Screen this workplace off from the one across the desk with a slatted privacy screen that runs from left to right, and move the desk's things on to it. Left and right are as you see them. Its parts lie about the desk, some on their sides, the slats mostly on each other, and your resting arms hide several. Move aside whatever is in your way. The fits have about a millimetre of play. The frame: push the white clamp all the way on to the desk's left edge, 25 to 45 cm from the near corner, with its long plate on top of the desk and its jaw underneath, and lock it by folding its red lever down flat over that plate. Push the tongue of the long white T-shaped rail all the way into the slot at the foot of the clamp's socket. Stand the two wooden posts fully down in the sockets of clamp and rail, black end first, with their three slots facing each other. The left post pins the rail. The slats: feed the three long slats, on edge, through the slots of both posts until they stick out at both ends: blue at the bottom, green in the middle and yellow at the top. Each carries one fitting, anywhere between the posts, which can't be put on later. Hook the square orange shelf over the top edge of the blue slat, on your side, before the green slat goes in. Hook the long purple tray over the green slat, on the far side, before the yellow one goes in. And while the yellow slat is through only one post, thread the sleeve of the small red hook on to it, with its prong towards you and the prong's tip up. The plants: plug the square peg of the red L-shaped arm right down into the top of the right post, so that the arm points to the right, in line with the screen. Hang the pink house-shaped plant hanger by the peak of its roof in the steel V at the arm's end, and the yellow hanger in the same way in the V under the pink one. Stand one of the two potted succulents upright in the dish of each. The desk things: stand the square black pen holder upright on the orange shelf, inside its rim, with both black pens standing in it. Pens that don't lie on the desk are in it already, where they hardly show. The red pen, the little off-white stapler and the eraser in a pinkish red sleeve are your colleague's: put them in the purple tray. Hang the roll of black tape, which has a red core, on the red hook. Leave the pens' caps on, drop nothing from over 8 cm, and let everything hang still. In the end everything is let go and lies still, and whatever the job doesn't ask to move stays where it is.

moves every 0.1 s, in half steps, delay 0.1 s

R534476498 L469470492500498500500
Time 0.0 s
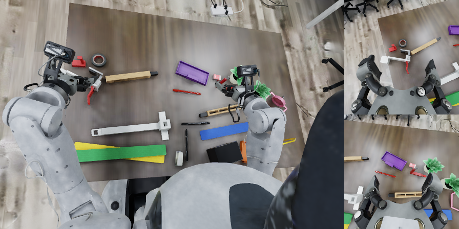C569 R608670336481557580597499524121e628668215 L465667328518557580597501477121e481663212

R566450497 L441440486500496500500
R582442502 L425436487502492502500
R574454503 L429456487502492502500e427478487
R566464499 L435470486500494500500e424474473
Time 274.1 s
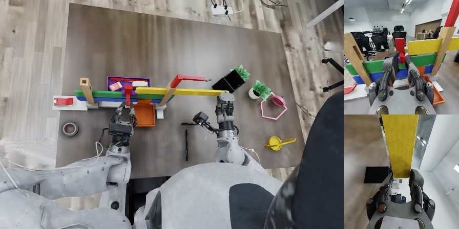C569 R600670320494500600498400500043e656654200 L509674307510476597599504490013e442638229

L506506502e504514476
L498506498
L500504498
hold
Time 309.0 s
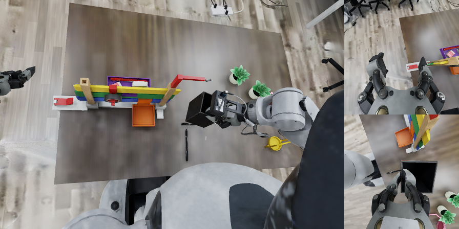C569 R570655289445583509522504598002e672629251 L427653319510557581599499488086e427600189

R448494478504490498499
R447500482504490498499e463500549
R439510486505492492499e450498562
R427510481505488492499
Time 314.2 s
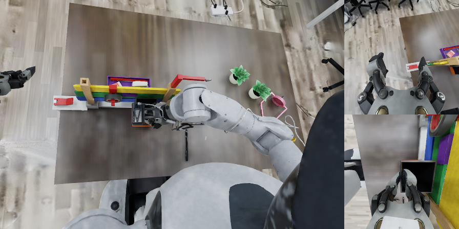C569 R523684291451587497492499600021e629644273 L427653319510557581599499488086e427600189

hold
hold
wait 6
R510482499
R520464501
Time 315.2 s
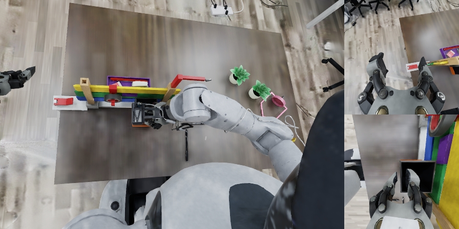C569 R523683290451587496492500600022e630643273 L427653319510557581599499488086e427600189

R543452509501500492500
R563450514503500486500
R569476517505500480500
R571506517506500476500
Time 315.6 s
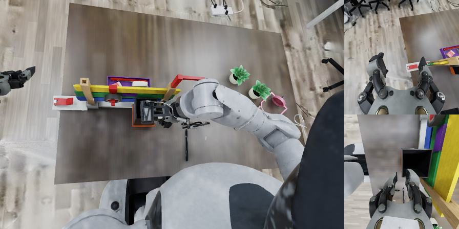C569 R534675292459591497492500600022e634639275 L428653319510557581599499488086e427600189

R561518510504500478500e527466514
R559526508503498482505e529470510
R563534514503498480505
R565538510503500480500
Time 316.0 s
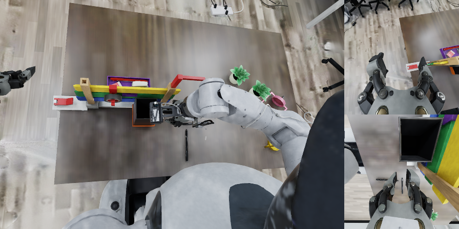C569 R546681293473596498490499600026e639634276 L428653319510557581599499488086e427600189

R561540510503500480500
R563542508501500480500
R563542510501502482500
R561544510501502482500
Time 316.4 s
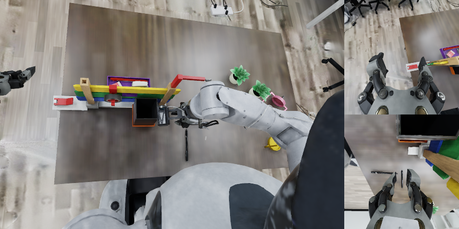C569 R558689294485599499490499600027e644632276 L428653319510557581599499488086e427600189

R559546508501500484500
R555544506501500484500
R536530503501502490500
R524528502500500494500
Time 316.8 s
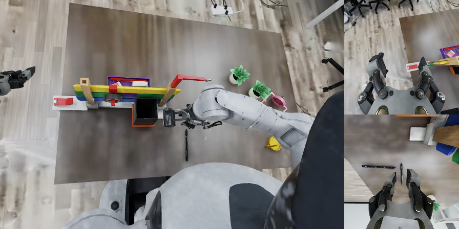C569 R568697296495600500490500600027e647632274 L428653319510557581599499488086e427600189

R520528503500500494500
R520530501500502494500
R516524501e501520486
R514520501500500496500e501522484
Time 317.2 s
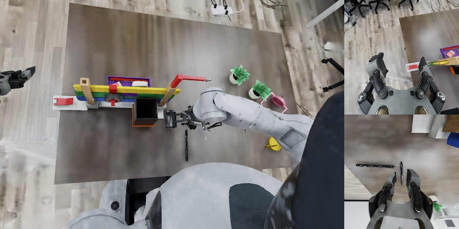C569 R571702296498600500490500599027e648633273 L428653319510557581599499488086e427600189

R510516499
R508512501
R506512502
R510514501500500496500
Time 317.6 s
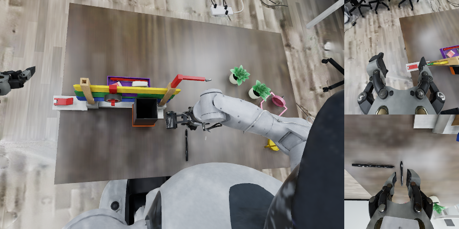C569 R573705296499600500490500600027e648635271 L428653319510557581599499488086e427600189

R510512501
R504506502
Re498510494
Re498510494
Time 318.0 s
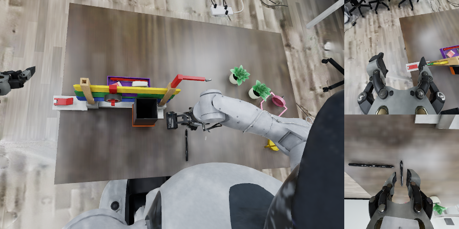C569 R574707296501600500490500599027e648636270 L428653319510557581599499488086e427600189

hold
hold
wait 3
R502516500
R502530498
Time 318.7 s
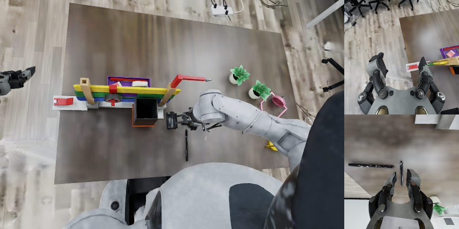C569 R574707296501600500490500600027e648638269 L428653319510557581599499488086e427600189

R501536492
R499534492e492536474
R500530496e490540471
R497528492
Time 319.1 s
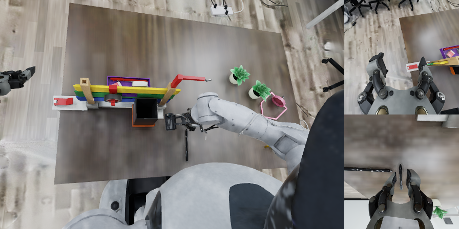C569 R574714296501600500490500599027e647641267 L428653319510557581599499488086e427600189

R498520496
R498512498
R498506498500500500473
R498502498500498500473e497510492
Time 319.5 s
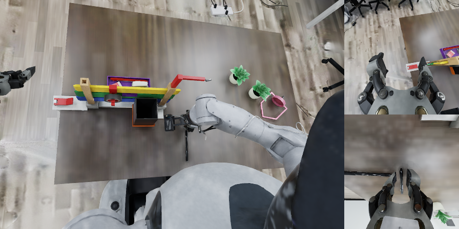C569 R574717296501600500490500599012e646644265 L428653319510557581599499488086e427600189

R498500498500498500485e497508492
R498500496500500500492
R500500498500500500492
R500500498500500502492
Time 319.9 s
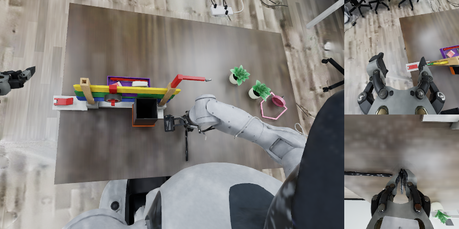C569 R574717296501600500489500599008e646644265 L428653319510557581599499488086e427600189

R500486498
R500472500
R500452502
R500438504
R505460508
